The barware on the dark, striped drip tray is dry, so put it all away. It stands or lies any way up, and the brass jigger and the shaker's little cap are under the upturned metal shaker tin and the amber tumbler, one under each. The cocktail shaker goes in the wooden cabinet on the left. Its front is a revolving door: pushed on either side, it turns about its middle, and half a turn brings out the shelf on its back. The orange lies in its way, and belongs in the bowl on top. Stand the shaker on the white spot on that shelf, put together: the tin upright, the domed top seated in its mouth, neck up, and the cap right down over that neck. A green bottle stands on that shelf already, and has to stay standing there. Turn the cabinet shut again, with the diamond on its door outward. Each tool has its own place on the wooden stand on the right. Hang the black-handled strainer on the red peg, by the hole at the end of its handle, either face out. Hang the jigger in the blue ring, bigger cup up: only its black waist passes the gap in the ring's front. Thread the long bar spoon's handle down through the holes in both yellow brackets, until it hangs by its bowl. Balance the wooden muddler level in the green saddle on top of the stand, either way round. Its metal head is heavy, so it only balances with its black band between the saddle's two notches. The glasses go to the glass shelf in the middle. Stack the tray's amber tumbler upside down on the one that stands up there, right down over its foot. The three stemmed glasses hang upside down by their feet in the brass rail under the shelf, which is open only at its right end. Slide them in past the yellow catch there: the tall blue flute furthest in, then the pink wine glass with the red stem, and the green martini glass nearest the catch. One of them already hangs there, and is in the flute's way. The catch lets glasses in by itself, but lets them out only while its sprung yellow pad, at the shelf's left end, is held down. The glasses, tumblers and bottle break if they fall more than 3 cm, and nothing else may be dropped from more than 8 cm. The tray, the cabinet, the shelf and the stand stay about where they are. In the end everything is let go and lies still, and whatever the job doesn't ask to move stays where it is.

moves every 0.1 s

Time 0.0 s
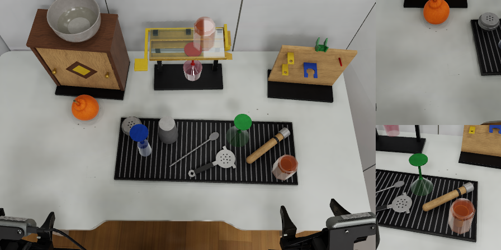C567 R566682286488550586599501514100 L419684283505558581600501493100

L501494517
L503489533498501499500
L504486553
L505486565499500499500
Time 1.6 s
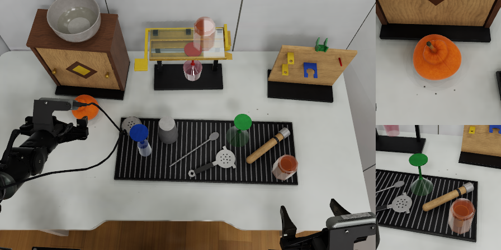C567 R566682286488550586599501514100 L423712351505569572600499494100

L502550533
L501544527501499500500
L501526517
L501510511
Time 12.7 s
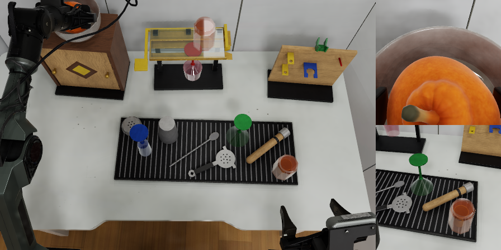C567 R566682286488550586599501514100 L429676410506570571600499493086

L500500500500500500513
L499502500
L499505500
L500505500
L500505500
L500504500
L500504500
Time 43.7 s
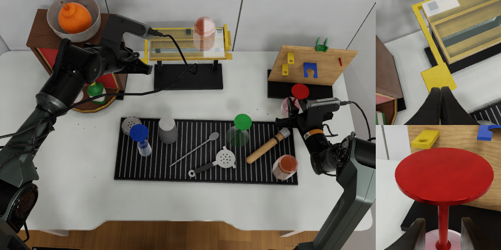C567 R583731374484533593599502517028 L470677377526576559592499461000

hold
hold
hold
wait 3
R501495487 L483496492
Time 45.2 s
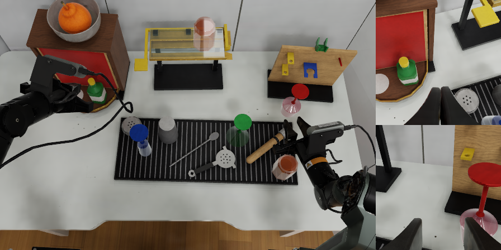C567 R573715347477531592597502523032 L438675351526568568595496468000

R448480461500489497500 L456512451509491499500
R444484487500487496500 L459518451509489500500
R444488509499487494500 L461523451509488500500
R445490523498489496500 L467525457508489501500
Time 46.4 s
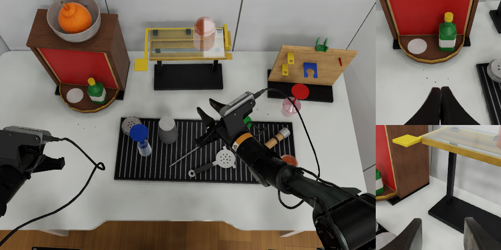C567 R511697350442529576579499561032 L420686327511558581599500486000

R439519480496490501500
R445531474496490501500
R449537471498490501500
R456540466499490500500
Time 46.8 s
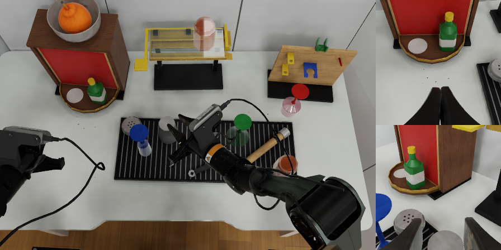C567 R493706341432530567571503570032 L420686326511558581599500486000

R461543463500491499500
R470540463500492498500
R477537466501494498500
R489524479501497498500
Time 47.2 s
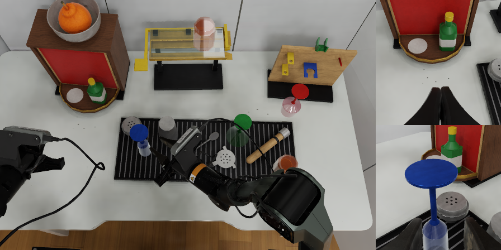C567 R482717330426530560564503577032 L420686326511558581599500486000

R497514490
R502508497
R503507498
R503507498
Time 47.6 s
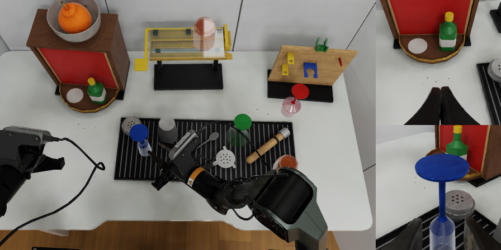C567 R481718329426529560564502577032 L420686326511558581599500486000

R503508497
R503507497
R502505498
hold
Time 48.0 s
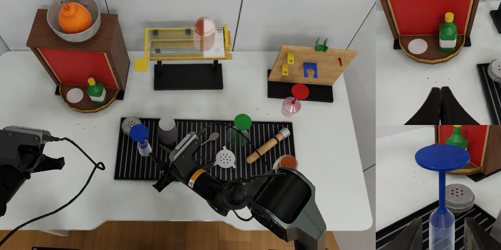C567 R482720328426531560564502577032 L420686327511558581599500486000

hold
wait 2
R491503507
R483506515
R476507521
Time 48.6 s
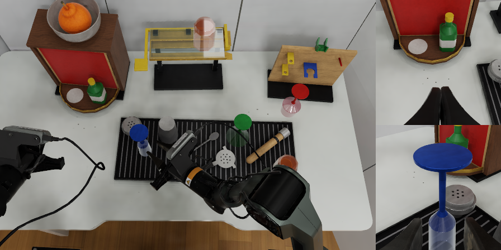C567 R479721331426530560564502577032 L420686327511558581599500486000

R474508523
R479507519
R483506515
R487505513
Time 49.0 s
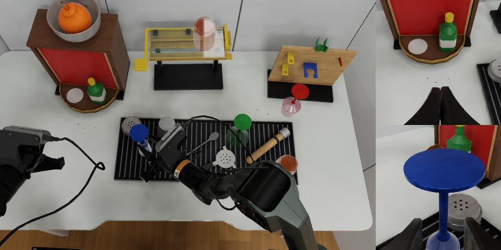C567 R472724336426530560564502577032 L420686327511558581599500486000

R488504512
R492503509
R495501506
R498500504
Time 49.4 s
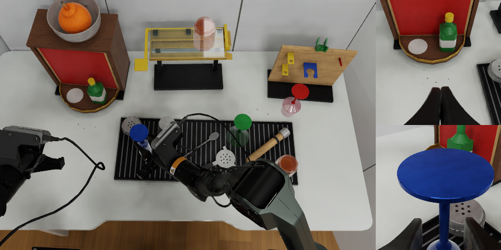C567 R470725338426531560564502577032 L420686327511558581599500486000

R499499503
R499499503499500500468
R499499503499500500468
R499499503499500500482
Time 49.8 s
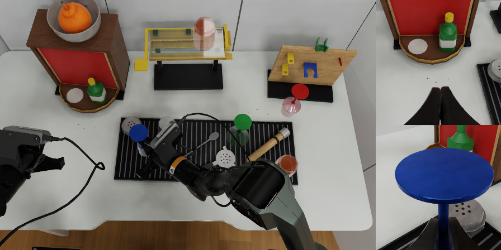C567 R470725338426531560564502577007 L420686327511558581599500486000

R500498502500500500494
R500498501500500500494
R500499500500499500494
R499488500
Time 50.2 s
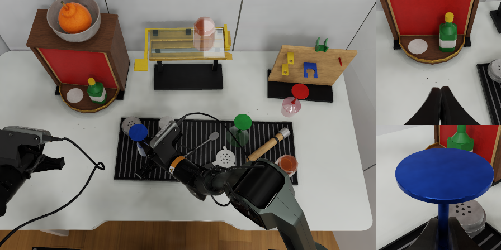C567 R470725338426532560563502577007 L420686327511558581599500486000

R499478499
R500468499
R499460500
R499460501
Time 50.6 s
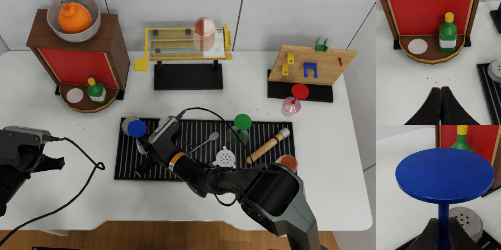C567 R470718338427533559563502578007 L420686327511558581599500486000

R500463501
R500474501
R499483501
R499489501
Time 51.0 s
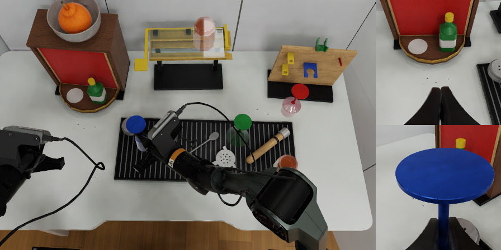C567 R470713338427534559563502578007 L420686327511558581599500486000

R499491501
R499490501502501503494
R499489501502501503494
R499490501502501503494
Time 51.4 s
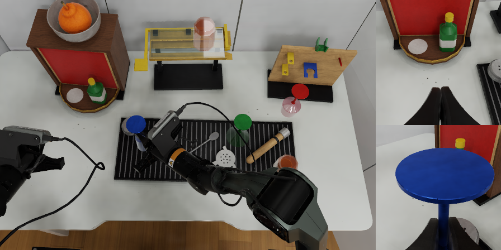C567 R470712338427533559563502577007 L420686327511558581599500486000

R498492500
R498495500
R499497499
hold
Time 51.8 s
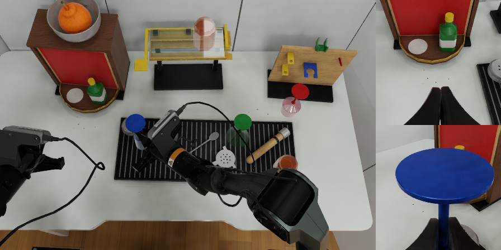C567 R470710338426531560564502577007 L420686327511558581599500486000

hold
hold
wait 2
R505486509500502499494
R509470518500505499494
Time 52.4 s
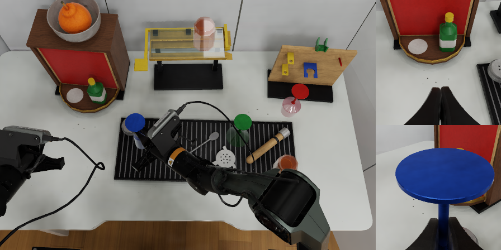C567 R470708339426531560564502577007 L420686327511558581599500486000

R517454526500507499494
R525446530499509499494
R538455535499512499494
R546466539498514499494
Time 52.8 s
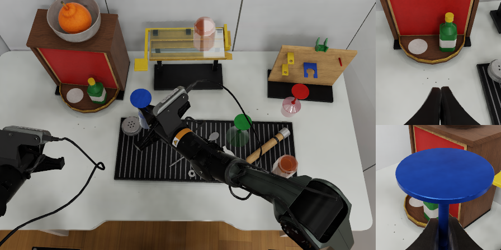C567 R476690348432529568571501570007 L420686327511558581599500486000

R554487542498516499494
R559501543497517499494
R562510541497518499494
R564515538497518499494
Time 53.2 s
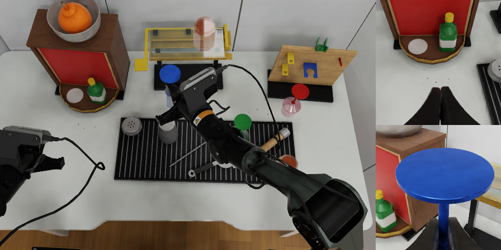C567 R494688362446529579583502556007 L420686327511558581599500486000

R567517533498518499494
R569517531499519499494
R570516527500519499494
R571516524499519499494
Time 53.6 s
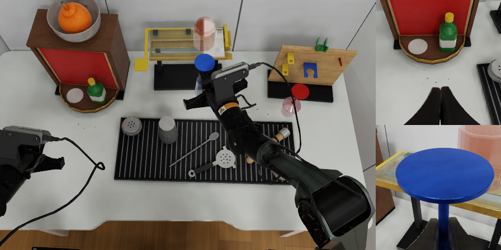C567 R515691372463529588593502538007 L420686327511558581599500486000

R571519524499519499494
R570521524499518498494
R562528531499517499494
R555536538498515499494
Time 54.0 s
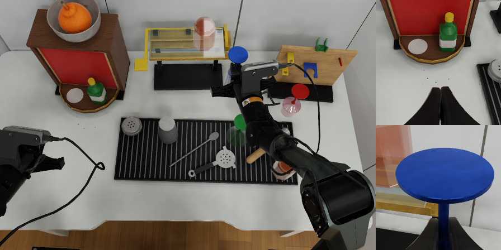C567 R536696381482529594598501519007 L420686327511558581599500486000

R542542544498512499494
R533543547499510500494
R516536536499506500494
R503529525499504501494
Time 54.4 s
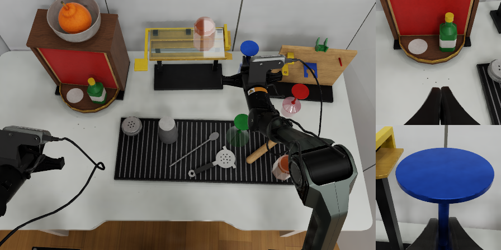C567 R544708395492530595600500509007 L420686327511558581599500486000

R491519512
R484512506
R486508502
R492506501
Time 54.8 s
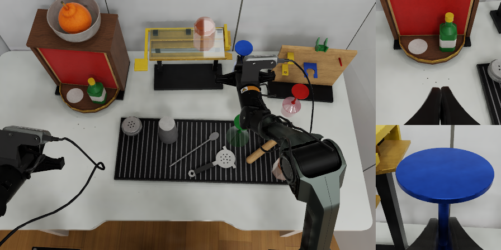C567 R540710397493530595600502507007 L420686327511558581599500486000

R498506501
R501506501
R501506501
R500506501
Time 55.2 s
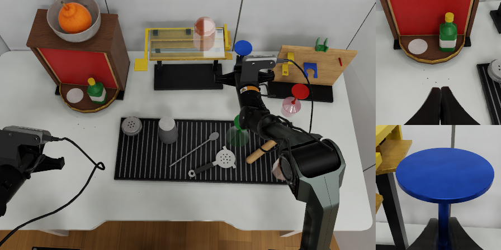C567 R540711397493530595600501507007 L420686327511558581599500486000

R500505501
R500504501
hold
hold
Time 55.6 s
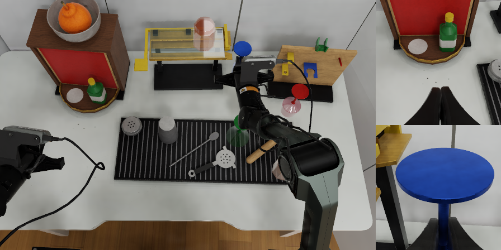C567 R540712397493531595600501507007 L420686327511558581599500486000

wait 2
R498500500
R495499500
R493500500
R491500499
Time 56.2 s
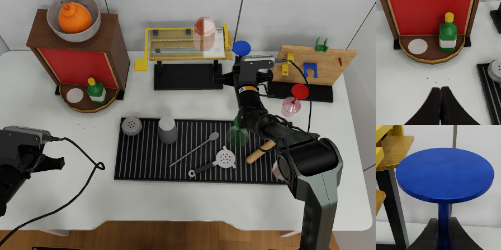C567 R539711397493530595600501507007 L420686327511558581599500486000

R490501499
R490501499
R490500500
R491500500
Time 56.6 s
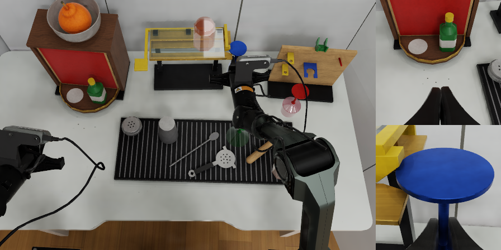C567 R537712397493530595600501507007 L420686327511558581599500486000

R494500499
R495500499
R496500499
R496499499
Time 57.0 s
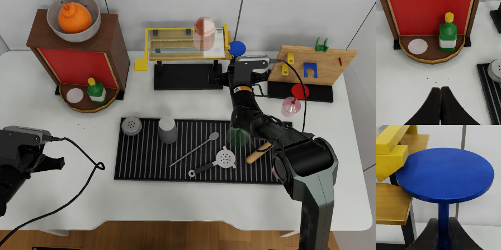C567 R536712397494531595600501506007 L420686327511558581599500486000

R496499499
R496499499
R496499500
R497499500
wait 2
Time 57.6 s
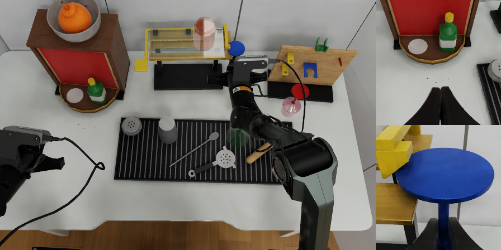C567 R536712397494531595600501506007 L420686327511558581599500486000

hold
R490500500
R481500499
R475501499
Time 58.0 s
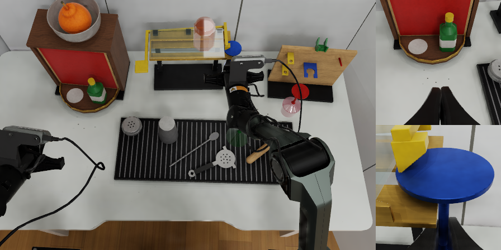C567 R532712397493531595600501507007 L420686327511558581599500486000

R473501499
R471501500
R470500500
R465500500
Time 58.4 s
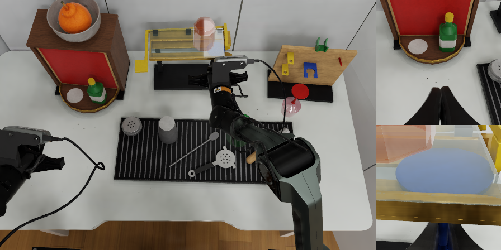C567 R520712396492531595600501508007 L420686327511558581599500486000

R462499500
R461501500
R462502500
R463502500
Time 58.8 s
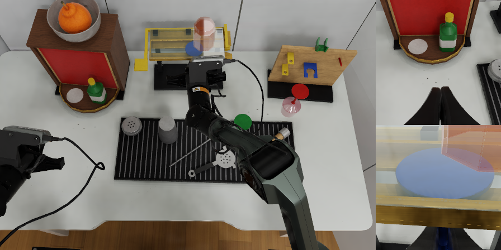C567 R505711396491530595600501509007 L420686327511558581599500486000

R466502500
R477503500
R482502501
R486502501
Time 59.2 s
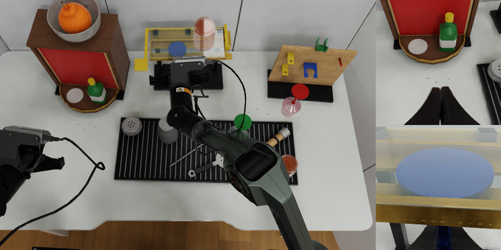C567 R494711396491530595600501509007 L420686327511558581599500486000

R487502502
R488503501
R491503501
R494503501
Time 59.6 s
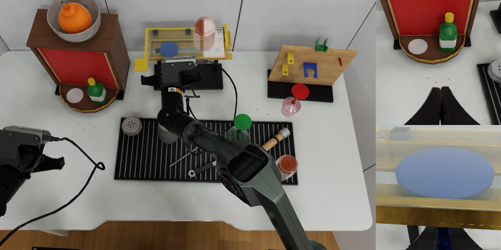C567 R489711396492530595600501508007 L420686327511558581599500486000

R496503501
R496503501
R496503501
R495504501
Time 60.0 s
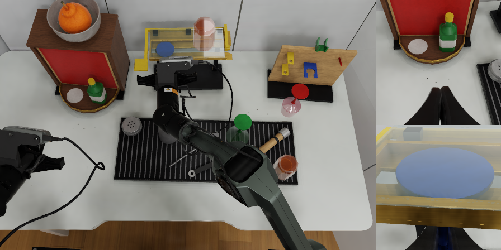C567 R486711396492530595600500508007 L420686327511558581599500486000

R497503501
R500503501
R503503502
R504502502
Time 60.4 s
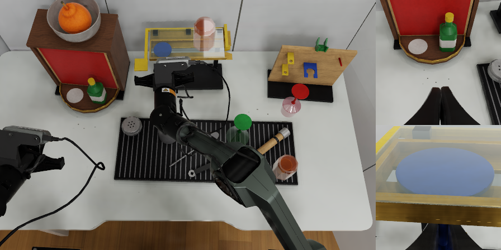C567 R485712395492530595600500508007 L420686327511558581599500486000

R505503502
R504502502
R504502502
R504502502
R503501501
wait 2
R501500500500500501522
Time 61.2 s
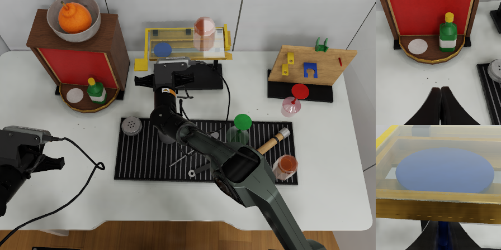C567 R485712395492530595600500508009 L420686327511558581599500486000

R501500500500500501522
R501500500500500501516
hold
hold
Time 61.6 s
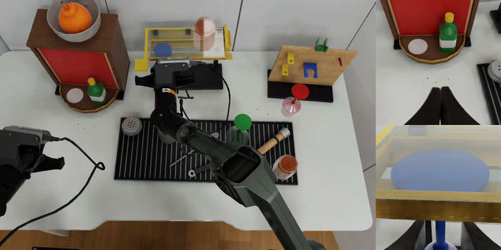C567 R486712395493530595600502507028 L420686327511558581599500486000

hold
hold
hold
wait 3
R500495487
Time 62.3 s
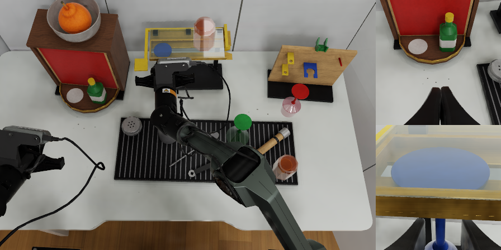C567 R486712395493530595600501508028 L420686327511558581599500486000

R501492474
R502489464
R498486459
R515489469501503500505
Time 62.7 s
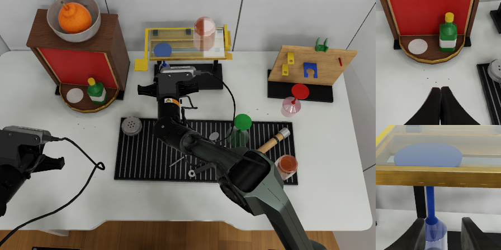C567 R489709385494531595600501507029 L420686327511558581599500486000

R534493482501506499505
R554496493501510499500
R566498499501512499500
R571498499501512500500
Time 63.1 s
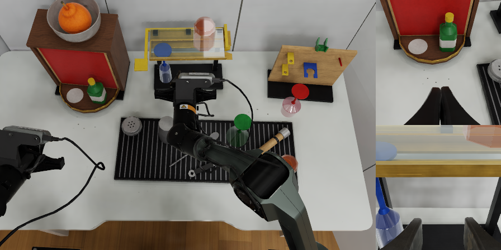C567 R505708382503531595600499497032 L420686327511558581599500486000

R571498496501512500500
R569499492501511500500
R567499489501511499500
R566499485501511499500
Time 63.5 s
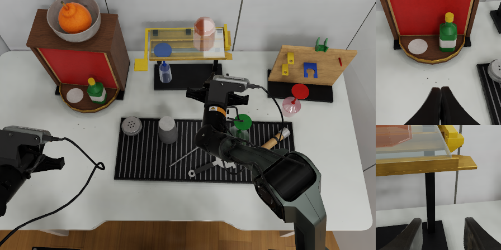C567 R528707379515531594599499485032 L420686327511558581599500486000

R566499482501511499500
R565500477501511500500
R564501475501511500500
R563506475501510500500
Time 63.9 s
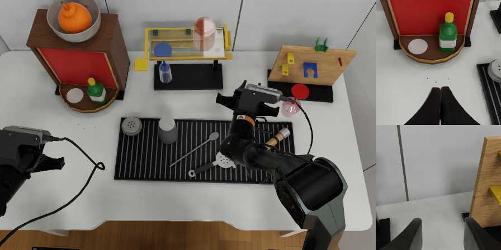C567 R550708372526531591596499473032 L420686327511558581599500486000

R563510477501510501500
R562518481501510501500
R561524486501511502500
R552526490501509502500
